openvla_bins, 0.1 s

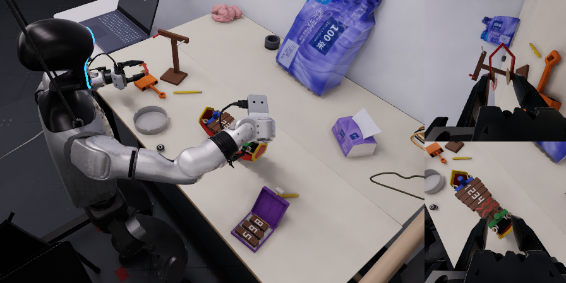R 113 -28 972, -3 -1 100, 100 -3 3, 39. L -244 -255 1228, 95 -27 18, 15 84 52, 38. Camera 851, 0 -66 -75

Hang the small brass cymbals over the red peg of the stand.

128 129 128 127 128 128 120 130 123 127 106 134 103 68
